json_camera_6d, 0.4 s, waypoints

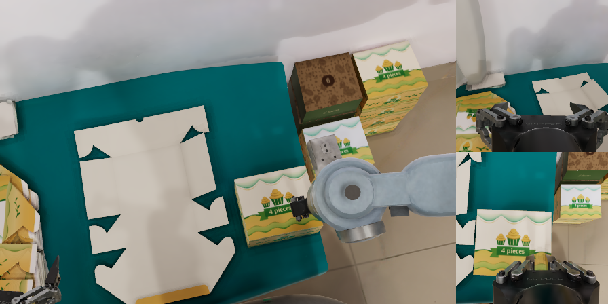R 143 100 990, -5 16 99, 97 -23 8, 19. L -306 152 819, 4 -60 80, 100 5 -2, 104. Camera 1401, 0 -32 -95
{"right": {"position": [0.143, 0.100, 0.990], "rotation": [-0.242, -0.959, 0.148, 0.969, -0.231, 0.085], "gripper": 0.019}, "left": {"position": [-0.306, 0.152, 0.819], "rotation": [0.027, -0.802, -0.596, 0.999, 0.046, -0.016], "gripper": 0.104}}

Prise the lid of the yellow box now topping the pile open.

{"right": {"position": [0.174, 0.071, 0.981], "rotation": [-0.435, -0.900, 0.009, 0.900, -0.435, -0.029], "gripper": 0.020}, "left": {"position": [-0.306, 0.152, 0.819], "rotation": [0.027, -0.802, -0.596, 0.999, 0.046, -0.016], "gripper": 0.104}}
